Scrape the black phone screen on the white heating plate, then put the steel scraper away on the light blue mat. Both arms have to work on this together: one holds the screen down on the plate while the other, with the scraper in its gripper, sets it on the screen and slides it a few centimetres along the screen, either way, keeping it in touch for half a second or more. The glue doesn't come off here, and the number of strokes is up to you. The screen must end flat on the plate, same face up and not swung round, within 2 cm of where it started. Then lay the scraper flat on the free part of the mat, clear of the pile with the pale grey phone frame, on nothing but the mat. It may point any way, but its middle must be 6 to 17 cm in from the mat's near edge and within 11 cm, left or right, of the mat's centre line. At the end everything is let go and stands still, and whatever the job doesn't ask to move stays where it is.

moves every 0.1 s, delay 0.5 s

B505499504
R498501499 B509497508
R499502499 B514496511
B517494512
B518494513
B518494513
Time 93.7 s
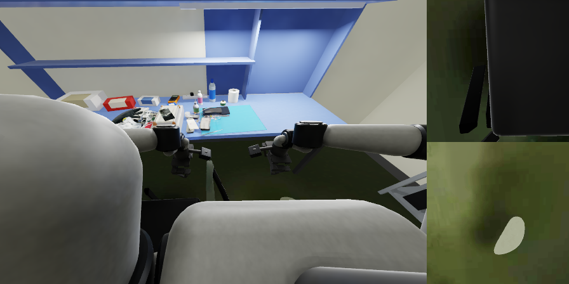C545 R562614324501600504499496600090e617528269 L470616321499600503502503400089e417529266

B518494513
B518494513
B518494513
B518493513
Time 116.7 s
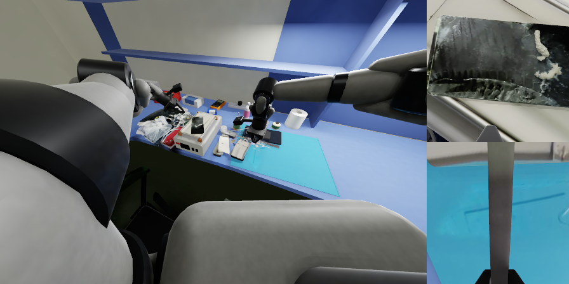C545 R553603351507600503552494585008e591517295 L461587393569571513517500402000e455521306

R519508491498505502500 L502495501
R525507494498506501500 L501495501
R526512490497506502500 L501495501
R520509492498504501500 L501495501
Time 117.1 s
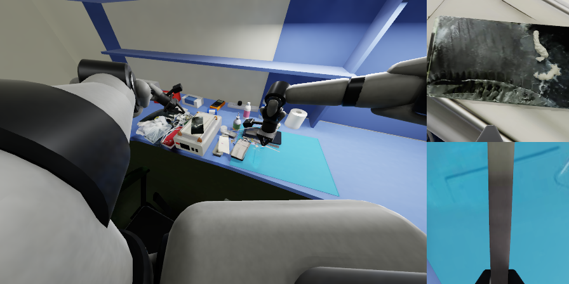C545 R561606348506600500558497582008e596517291 L461588393569571512517500402000e455521306

R525512490497505501500 L501495501
R524515490497506503500 L501496501
R520511492498505501500 L501496501
R520517491497504500500 L501497501
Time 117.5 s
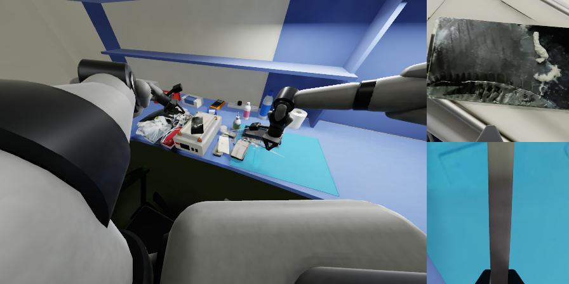C545 R568610345503600497562500578008e599517288 L461588393569571512517500402000e455521306

R516520493498503501500 L501497501
R514517494498503501500 L501497501
R508517495 L501497501
R502517498 L501497501
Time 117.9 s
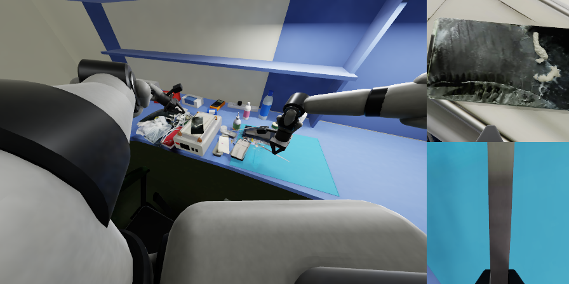C545 R577615342500600494568504573008e602518285 L461588393569571512517500401000e455521306

R501517498 L501497501
R501514500 L501497501
R502510501 L501497501
R501507500 L501497501
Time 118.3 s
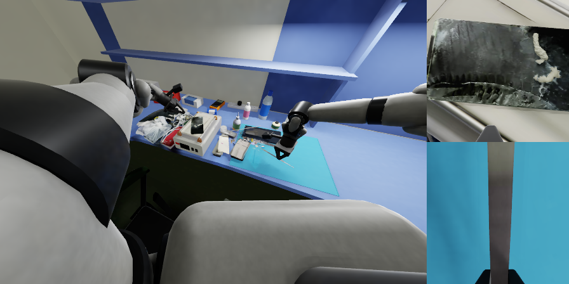C545 R583622340499600492571506570008e604521284 L461588393569571512517500401000e455521306

R500506500 L501498500
R501506501 L501497500
R501506501 L501497501
R501504501 L501497501
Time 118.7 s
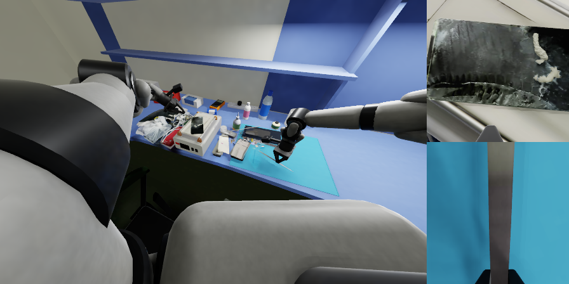C545 R583628339499600491571508570008e604524286 L461588393569571512517500401000e455521306

R501504501 L501498501
R501504502 L501497501
R501503501 L501498501
L501498501
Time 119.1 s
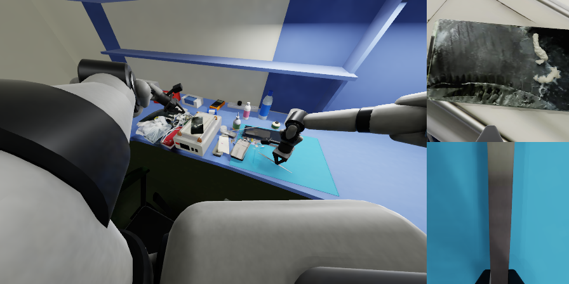C545 R583630339499600491571508570008e604526286 L461588393569571512517500401000e455521306

L501498501
L501498501
L501497501
L501497501
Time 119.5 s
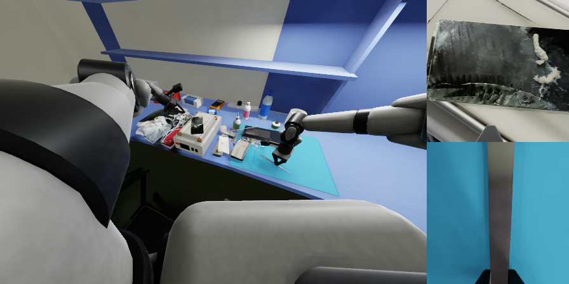C545 R583632338499600490571508570008e603527287 L461587393569571512517500401000e455521306

L501498500
L501498500
L501498501
L501498501
L501498501
